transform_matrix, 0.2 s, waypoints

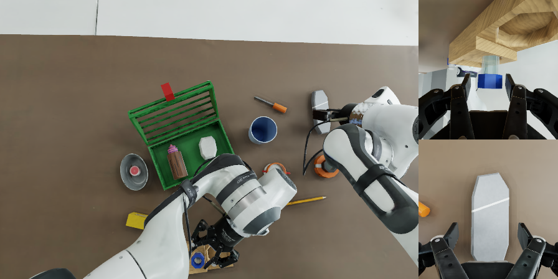R 674 -387 50, 34 14 -93, 8 -99 -12, 80. L 240 6 77, -64 58 -50, -67 -74 0, 54. Camera 449 0 875, 16 -2 -99, 2 -100 2
right matrix: 0.937 0.079 0.339 0.674 0.032 -0.989 0.143 -0.387 0.347 -0.123 -0.930 0.050; gripper: 0.080
left matrix: 0.376 -0.669 -0.641 0.240 -0.335 -0.743 0.579 0.006 -0.864 -0.003 -0.504 0.077; gripper: 0.054

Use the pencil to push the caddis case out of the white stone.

right matrix: 0.938 0.078 0.337 0.673 0.031 -0.989 0.142 -0.387 0.345 -0.123 -0.931 0.050
left matrix: 0.371 -0.669 -0.644 0.245 -0.333 -0.743 0.581 0.000 -0.867 -0.001 -0.499 0.084
